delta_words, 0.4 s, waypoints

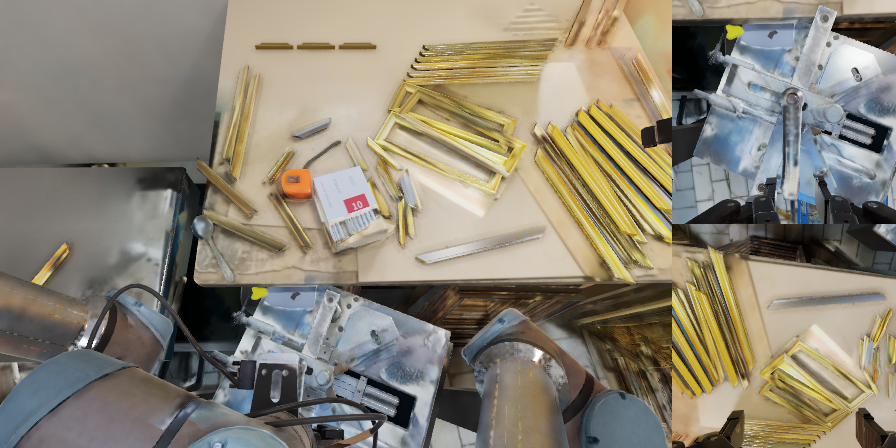R 429 350 280, -4 89 45, -99 3 -15, 87. L -56 538 -66, 0 100 0, 100 0 -3, 34. Camera 757, 1 92 40, 100 -1 0

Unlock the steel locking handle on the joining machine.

R left 98 down 110 near 99 tipnear 5 ccw 38 tipright 8 L left 5 down 48 away 1 cw 2 close 1
